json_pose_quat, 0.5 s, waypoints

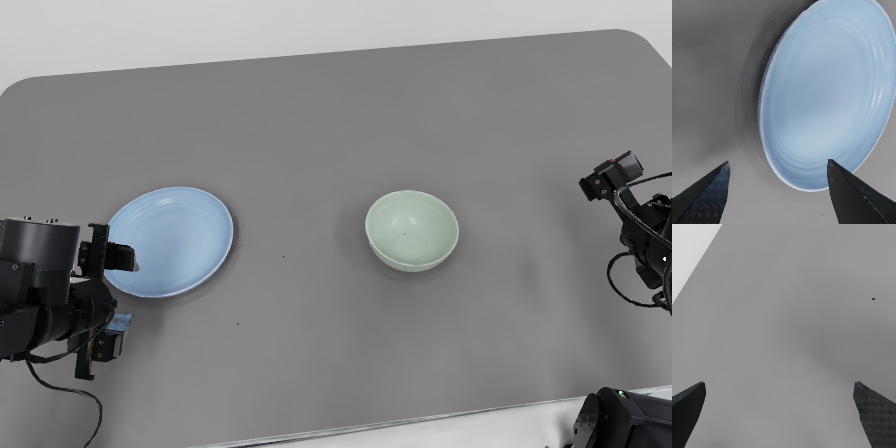R 262 -398 145, 77 -28 -58, -63 -52 -58, 89. L 267 219 79, 55 -15 -82, 79 -24 57, 55. Camera -43 1 612, 58 -8 -81, -14 -99 0
{"right": {"position": [0.262, -0.398, 0.145], "rotation": [0.098, -0.749, 0.478, -0.449], "gripper": 0.089}, "left": {"position": [0.267, 0.219, 0.079], "rotation": [0.236, 0.764, 0.571, 0.185], "gripper": 0.055}}

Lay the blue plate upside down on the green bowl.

{"right": {"gripper": 0.090}, "left": {"position": [0.267, 0.230, 0.081], "rotation": [0.252, 0.754, 0.576, 0.192]}}
